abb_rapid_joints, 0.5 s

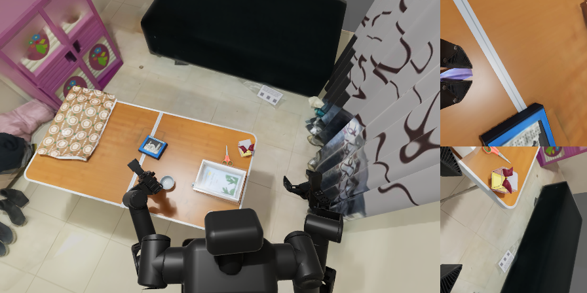R joints 24 -13 -32 -154 -4 72 42, 376 -336 196, 78 22 -59, 27 -96 -1, 108. L joints 1 11 23 -115 74 66 72, 409 421 47, 41 37 -84, 68 -74 0, 19. Camera 32 32 1317, 39 -1 -92, -1 -100 1
T_ROB_R: MoveAbsJ [24.5,-12.7,-32.4,-154.2,-3.8,72.0,42.4], vmax, fine, tool0;
T_ROB_R: g_MoveTo 108.0;
T_ROB_L: MoveAbsJ [1.0,11.3,22.6,-114.5,73.9,65.7,72.2], vmax, fine, tool0;
T_ROB_L: g_MoveTo 18.6;

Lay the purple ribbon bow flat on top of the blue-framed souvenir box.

T_ROB_L: MoveAbsJ [-21.1,43.5,-1.4,-92.3,66.1,71.3,25.7], vmax, fine, tool0;
T_ROB_L: g_MoveTo 0.0;
